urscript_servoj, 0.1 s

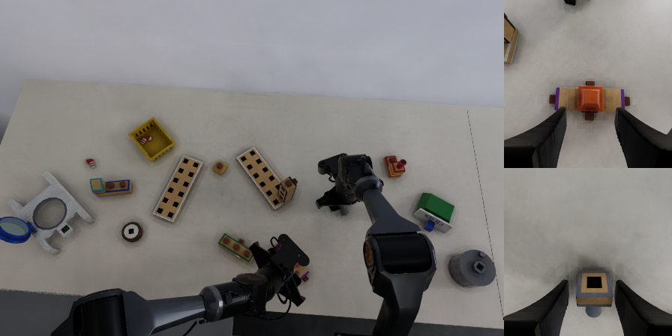R joints 9 122 -79 -1 55 -17, 377 -268 21, -7 -3 -100, 41 -91 0, 48. L joints -70 111 -68 32 26 -50, 193 -117 82, 36 -37 -85, -73 -68 -1, 49. Camera 71 -36 966, 39 2 -92, 6 -100 0
servoj([0.1603, 2.1291, -1.3761, -0.0194, 0.9614, -0.2956]) # right
rq_move(131) # right
servoj([-1.2179, 1.9406, -1.1914, 0.5655, 0.4517, -0.8756]) # left
rq_move(129) # left

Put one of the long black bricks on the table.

servoj([0.1632, 2.1286, -1.3760, -0.0115, 0.9610, -0.3008]) # right
rq_move(128) # right
rq_move(128) # left
